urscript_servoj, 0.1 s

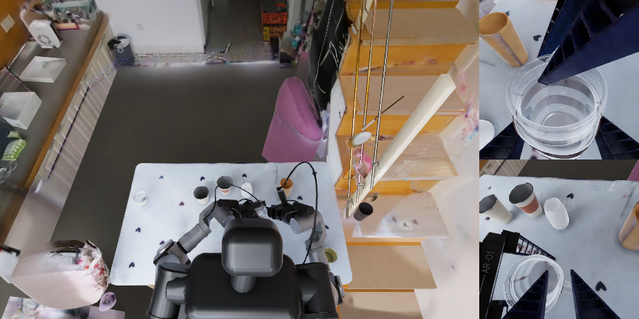R joints -10 -21 2 -123 -41 77 -89, 412 -130 172, 58 47 -67, 41 -88 -26, 31. L joints -35 21 -37 -93 50 53 122, 395 -96 116, 26 -72 -65, -96 -27 -8, 74. Camera -125 -9 1427, 54 2 -84, 0 -100 -2
servoj([-0.1829, -0.3634, 0.0353, -2.1456, -0.7075, 1.3474, -1.5496]) # right
rq_move(179) # right
servoj([-0.6090, 0.3660, -0.6541, -1.6162, 0.8752, 0.9312, 2.1347]) # left
rq_move(72) # left

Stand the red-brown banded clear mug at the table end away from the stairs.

rq_move(176) # right
servoj([-0.6098, 0.3663, -0.6513, -1.6169, 0.8749, 0.9299, 2.1345]) # left
rq_move(174) # left
